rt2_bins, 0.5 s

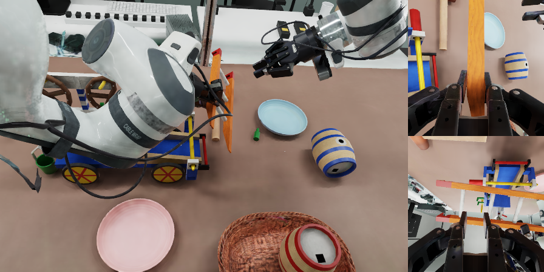R 517 -73 313, 12 76 -64, -99 8 -9, 27. L 390 73 298, 43 -57 -70, -14 -81 57, 21. Camera -107 182 745, 65 -14 -75, -9 -99 10

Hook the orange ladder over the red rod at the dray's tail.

0 144 146 121 139 137 118 177 128 128 128 128 128 128 255
